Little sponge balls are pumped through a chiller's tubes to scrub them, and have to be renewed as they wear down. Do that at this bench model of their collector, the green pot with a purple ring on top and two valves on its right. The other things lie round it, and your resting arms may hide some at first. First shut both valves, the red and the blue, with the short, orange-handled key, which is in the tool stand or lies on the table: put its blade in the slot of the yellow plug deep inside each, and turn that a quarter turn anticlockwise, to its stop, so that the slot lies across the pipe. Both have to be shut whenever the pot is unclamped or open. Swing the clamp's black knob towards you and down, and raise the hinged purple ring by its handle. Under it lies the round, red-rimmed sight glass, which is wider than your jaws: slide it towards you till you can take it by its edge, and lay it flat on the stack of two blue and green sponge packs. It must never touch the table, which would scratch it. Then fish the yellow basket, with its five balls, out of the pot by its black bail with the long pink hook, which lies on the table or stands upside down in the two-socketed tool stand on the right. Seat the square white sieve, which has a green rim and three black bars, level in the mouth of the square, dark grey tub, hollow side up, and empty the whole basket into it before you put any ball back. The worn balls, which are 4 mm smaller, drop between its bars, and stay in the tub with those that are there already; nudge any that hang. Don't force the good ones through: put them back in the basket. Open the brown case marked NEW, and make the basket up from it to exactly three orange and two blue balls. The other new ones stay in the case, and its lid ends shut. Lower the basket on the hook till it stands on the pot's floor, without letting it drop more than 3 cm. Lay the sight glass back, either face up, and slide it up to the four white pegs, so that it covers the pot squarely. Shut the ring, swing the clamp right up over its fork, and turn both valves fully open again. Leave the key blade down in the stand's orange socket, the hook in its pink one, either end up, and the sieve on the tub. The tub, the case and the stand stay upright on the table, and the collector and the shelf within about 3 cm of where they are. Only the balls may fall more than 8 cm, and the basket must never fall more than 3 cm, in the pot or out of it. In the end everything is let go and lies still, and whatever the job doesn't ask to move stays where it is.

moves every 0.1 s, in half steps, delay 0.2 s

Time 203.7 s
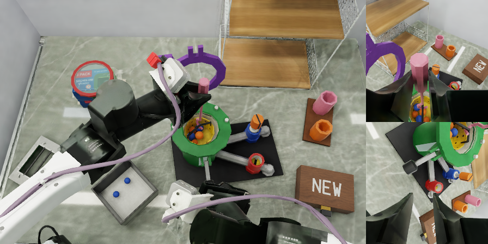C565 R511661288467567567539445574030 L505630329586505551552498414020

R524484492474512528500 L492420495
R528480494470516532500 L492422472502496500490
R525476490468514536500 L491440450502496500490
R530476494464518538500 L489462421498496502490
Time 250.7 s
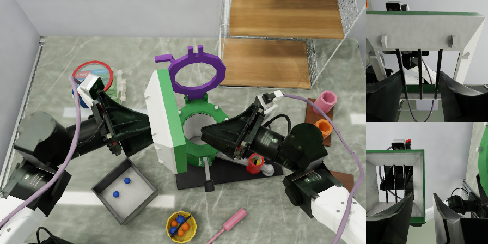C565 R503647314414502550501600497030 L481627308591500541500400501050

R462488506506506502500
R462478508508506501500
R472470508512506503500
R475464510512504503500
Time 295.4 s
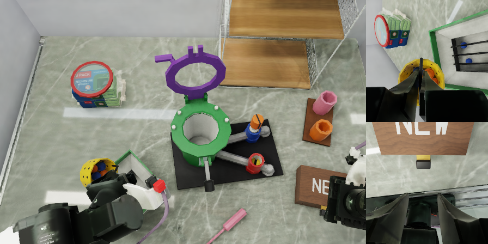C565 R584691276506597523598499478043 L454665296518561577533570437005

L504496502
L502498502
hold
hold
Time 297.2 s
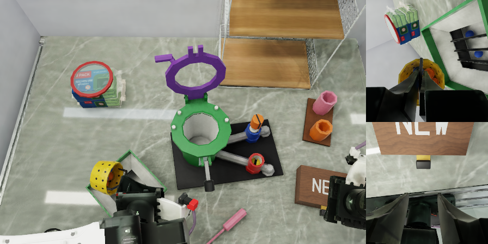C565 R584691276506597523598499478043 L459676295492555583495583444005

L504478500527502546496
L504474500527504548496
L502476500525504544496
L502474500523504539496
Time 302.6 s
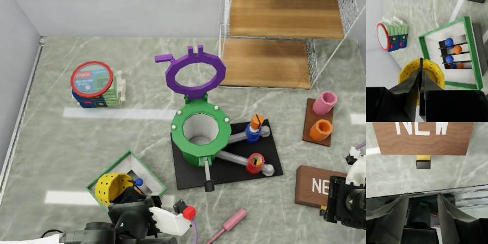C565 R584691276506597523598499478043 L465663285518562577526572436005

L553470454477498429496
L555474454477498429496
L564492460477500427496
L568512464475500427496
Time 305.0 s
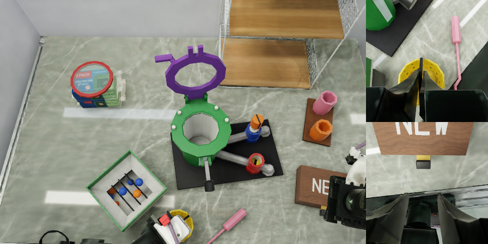C565 R584691276506597523598499478043 L490691272569542559562506422005

L514490497495500482496
L514488499495500482496
L512490499495500484496
L512490499495500484496
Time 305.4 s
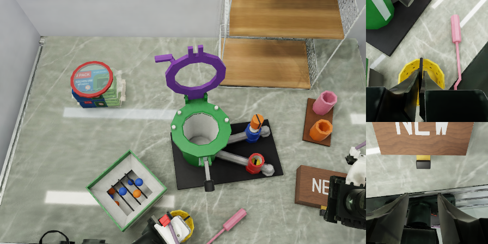C565 R584691276506597523598499478043 L490692272569542559562506422005

L512490497495500486496
L512488497497500488496
L510486497497500490496
L506492500500500494496
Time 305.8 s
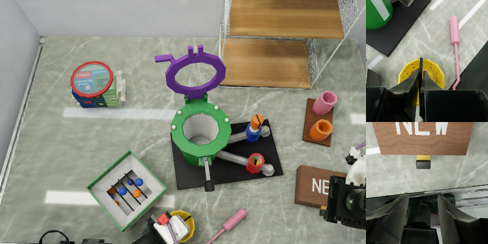C565 R584691276506597523598499478043 L491692272571540558563503422005

hold
hold
hold
hold
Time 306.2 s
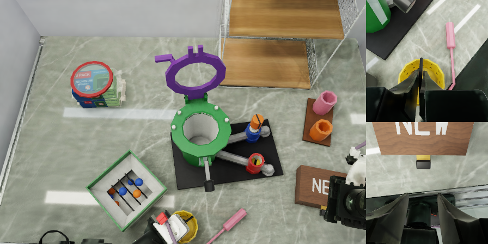C565 R584691276506597523598499478043 L492691272572538558563499422005

L498504502500498500496
L500508504502496498496
L500516504
L500520502
L500516502
L500512504502496500496
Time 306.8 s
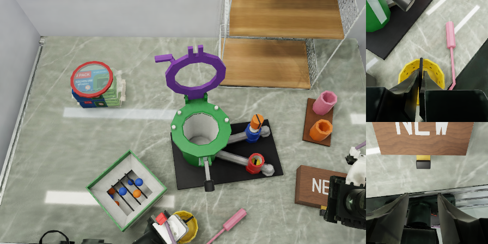C565 R584691276506597523598499478043 L492693272572538558563499422005

L498510506502494502496
L496514506502494504496
L494514504502496504496
L494510506
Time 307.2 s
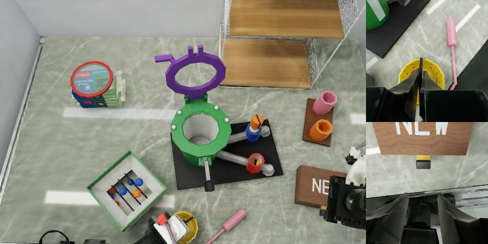C565 R584691276506597523598499478043 L492694272572538558563499422005

L496506504
L498502504
hold
L496502504
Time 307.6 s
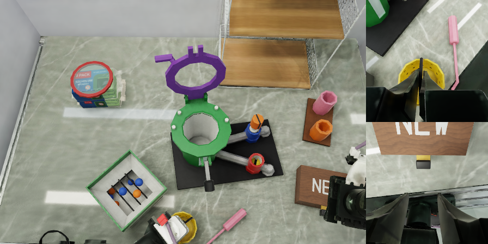C565 R584691276506597523598499478043 L491696272572539558563500422005

L498502504
L498502504
hold
hold
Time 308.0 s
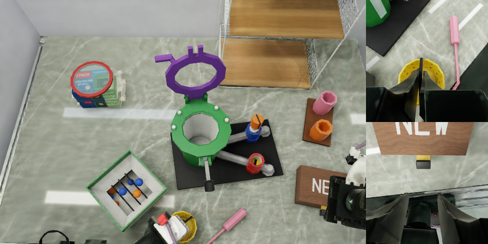C565 R584691276506597523598499478043 L491696273571538559564500423005

hold
hold
hold
L500500498498500500526
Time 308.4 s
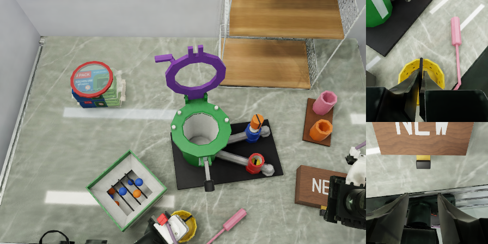C565 R584691276506597523598499478043 L491696273571538560565501424005

L500500498498500500526
L496506498498500504523
L492512499501500508500
L492490497499502508500
L494468494499504508500
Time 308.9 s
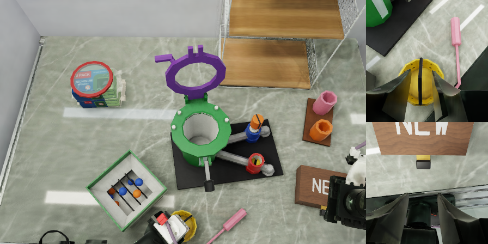C565 R584691276506597523598499478043 L491696273570538560565500424029

L488428495495506508500
L486390495490508507500
L456410503485506515506
L423456511480504527506
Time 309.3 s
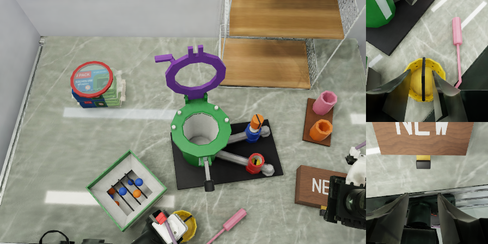C565 R584691276506597523598499478043 L490690273570539560564501424029

L397508515475504542505
L408532506477506542500
L412526500474508538500
L414518498472510534500
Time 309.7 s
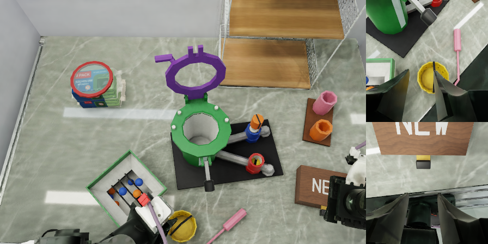C565 R584691276506597523598499478043 L482678277567545559567497426035

L404510502470510534500
L424504499476510526500
L427512491475514524500
L429522489473518524500
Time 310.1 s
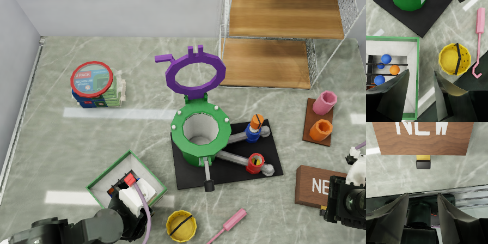C565 R584691276506597523598499478043 L467679283556561556572498431035

L420522495471516524500
L423520513479512521500
L441516514485518517500
L457516515491520513500
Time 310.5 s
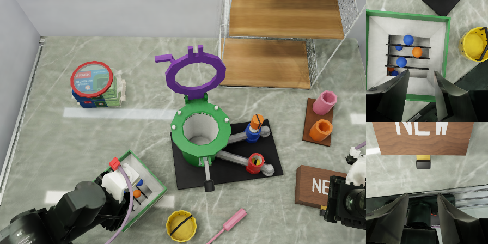C565 R584691276506597523598499478043 L456682286547571552575499434035

L471512514493520511500
L488506505494520506500
L506510498496520502500
L518514493496520498500
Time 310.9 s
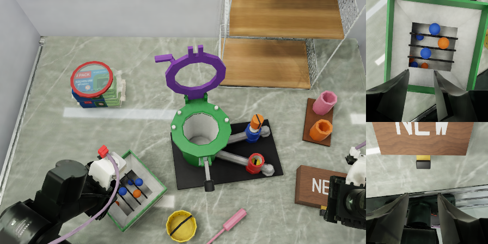C565 R584691276506597523598499478043 L446686291540577550576502435035

L522518495494516496500
L522522495494514494500
L522524495494512494500
L522522495496512494500
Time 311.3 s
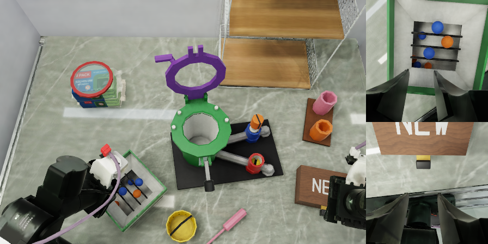C565 R584691276506597523598499478043 L446688292539579547574503433035

L522518495496512494500
L524516496496512494500
L522512495496510494500
L520510493496510494500
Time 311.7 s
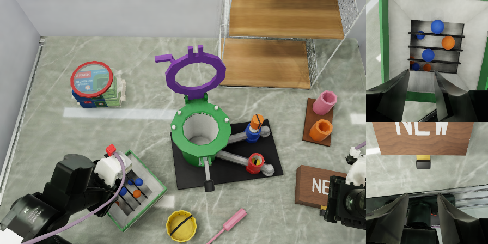C565 R584691276506597523598499478043 L446691292539581545573502432035

L517506491498510494500
L517504491498510494500
L515504489496510494500
L515504489496508494500
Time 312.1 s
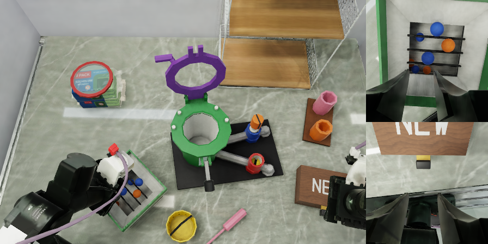C565 R584691276506597523598499478043 L447692293539581544573502431035

L511504489496508494500
L509502491498506496500
L506500494
hold
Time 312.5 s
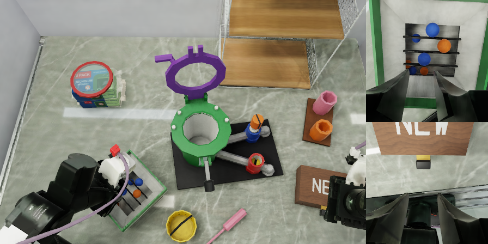C565 R584691276506597523598499478043 L448693292541581542571500430035

hold
hold
hold
hold
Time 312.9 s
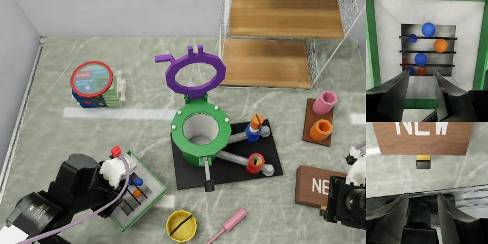C565 R584691276506597523598499478043 L449693291543580541570499429035

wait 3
L502504506
L505506510502500500500
L507506514
L507510516504498500500
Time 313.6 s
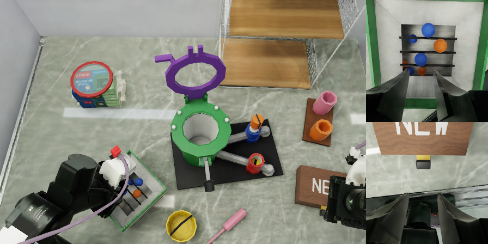C565 R584691276506597523598499478043 L449693291543580541570499429035

L509512515
L507510514
L505512514
L505512516
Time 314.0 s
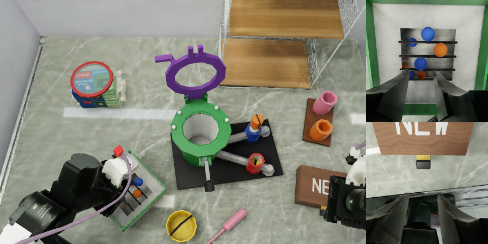C565 R584691276506597523598499478043 L450694292544580541569499428035

L503512514
L503512514
L503512516
L503510514
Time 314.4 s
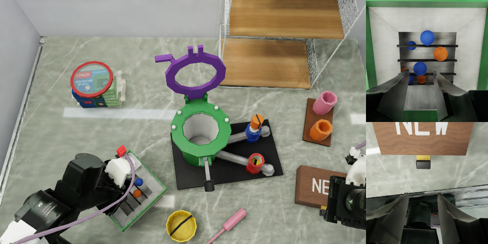C565 R584691276506597523598499478043 L451696293544580541569500427035

L501514510
L501516508498496500500
L500516506
L498512506498494502500
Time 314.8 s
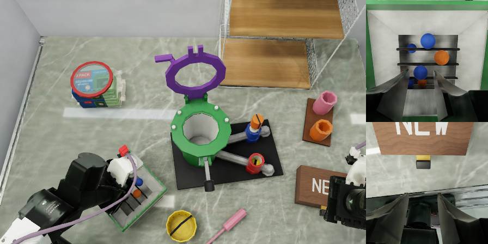C565 R584691276506597523598499478043 L452697294544580541568500427035

L498506504
L498500504500494500495
L496498504500494500495
L496498504500494500495
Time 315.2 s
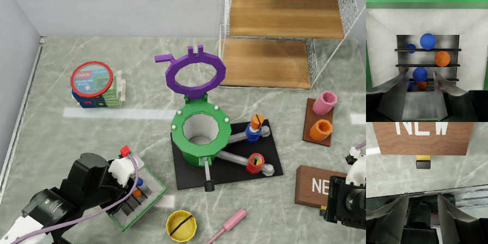C565 R584691276506597523598499478043 L452699294544580541568500427035

L496500506500494500495
L496500506500494500495
L496498504500494500495
L496500504500494500495
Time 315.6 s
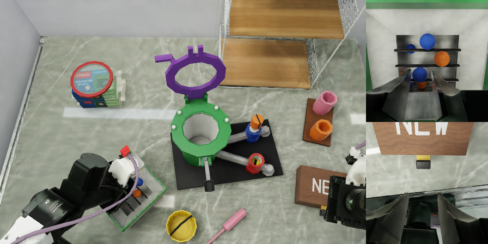C565 R584691276506597523598499478043 L452699294544580541568500427028

L496500504500494500495
L496500504500496500495
L496498504500496500495
L498498504500498500495
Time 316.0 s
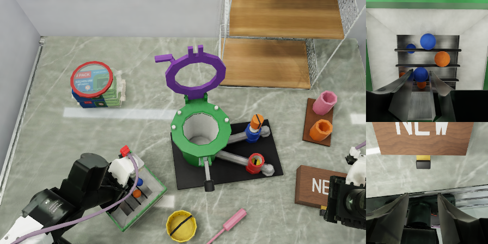C565 R584691276506597523598499478043 L452699294544580541569500428022

L500498502500498500495
L500498502500500500508
L487488487496500502500
L476476471492500503500
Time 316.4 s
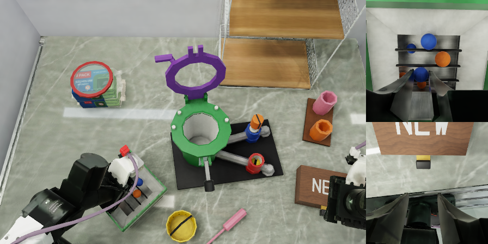C565 R584691276506597523598499478043 L452699294543580541570499428020

L463440458496504506500
L452410445499508512500
L482416445499526518500
L507440447496540524500
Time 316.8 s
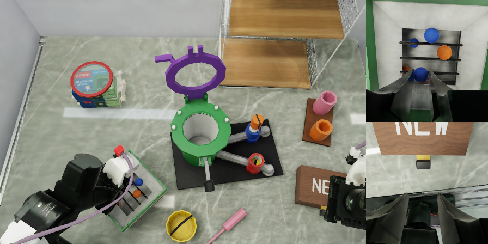C565 R584691276506597523598499478043 L449694293542580543571500430021

L527476446490550531500
L533490448488554535500
L533482456494552532500
L536470464500552528500
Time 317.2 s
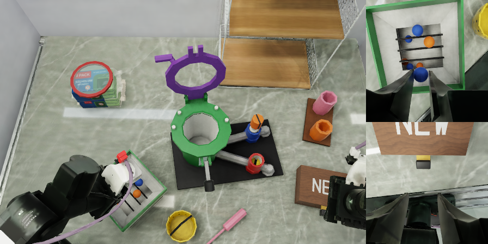C565 R584691276506597523598499478043 L452684287544582536557505418021

L538464467502552526500
L536466470502554528500
L536470470500554528500
L536470470502554528500
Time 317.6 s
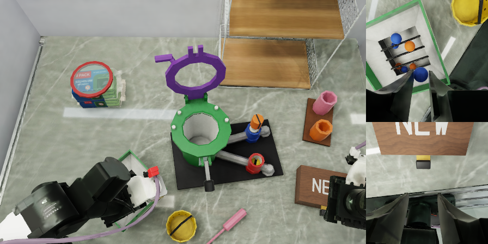C565 R584691276506597523598499478043 L461680282540589522531510405021

L536476470502554526500
L538480469502556526500
L536492470502556528500
L536498472502556528500
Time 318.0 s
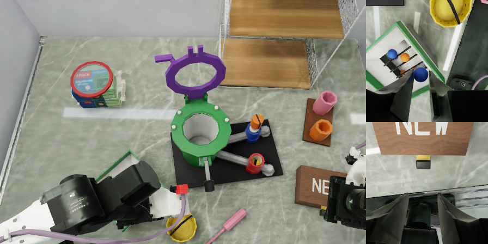C565 R584691276506597523598499478043 L468677279535593514508512401021

L536508470502556528500
L534512470502556528500
L532514470502556528500
L532514470502558528500
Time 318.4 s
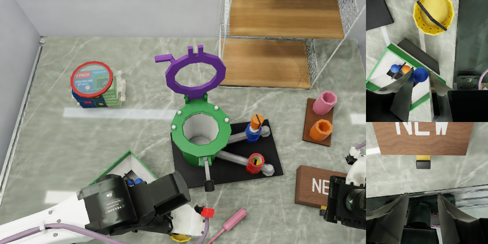C565 R584691276506597523598499478043 L477679275525597506479512403021

L532514470502558530500
L532514470502558530500
L528514470500556530500
L522512474500552528500
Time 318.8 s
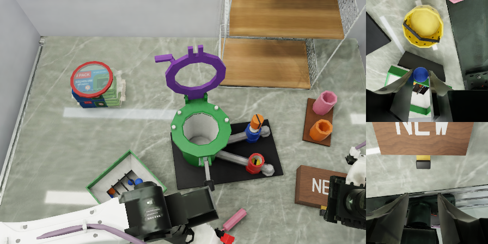C565 R584691276506597523598499478043 L484683272516599503457509410021

L513506479500544524500
L507502482499538520500
L501498484499532516500
L501496484499528514500
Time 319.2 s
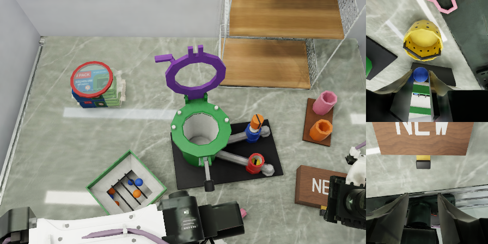C565 R584691276506597523598499478043 L491686269508600501439505421021

L499496484499524514500
L499496484499522514500
L499498484499522514500
L497498484499520514500
